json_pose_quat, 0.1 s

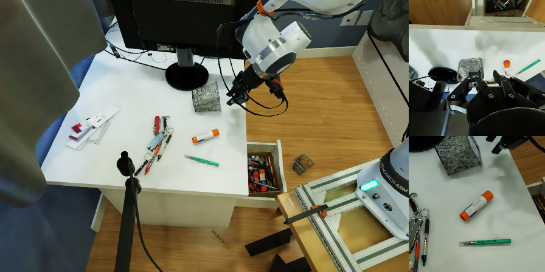R 473 304 98, 20 49 -85, -93 37 -1, 42. Camera -115 606 800, 54 -18 -83, -32 -95 0
{"arm": {"position": [0.473, 0.304, 0.098], "rotation": [0.229, -0.542, 0.794, 0.150], "gripper": 0.042}}

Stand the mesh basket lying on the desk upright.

{"arm": {"position": [0.480, 0.309, 0.092], "rotation": [0.240, -0.547, 0.787, 0.158]}}
